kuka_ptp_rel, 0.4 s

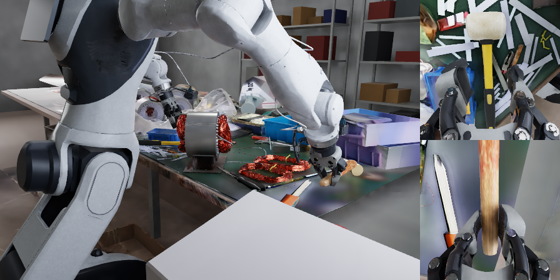R joints -73 3 42 -88 -8 -13 16, 374 -533 65, 53 13 -84, 24 -97 0, 24. L joints 49 -30 -32 -118 32 -2 -61, 346 179 106, 22 -30 -93, -80 -60 0, 53. Camera -448 -1048 396, 60 76 -24, 79 -62 0

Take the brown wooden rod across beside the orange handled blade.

R: PTP_REL {A1 -0.17, A2 -4.28, A3 -0.05, A4 3.33, A5 -2.95, A6 -0.05, A7 -0.50}
R: GRIP(0.0)
L: PTP_REL {A1 -2.55, A2 -9.29, A3 4.50, A4 9.51, A5 3.63, A6 0.65, A7 -8.45}
L: GRIP(41.9)
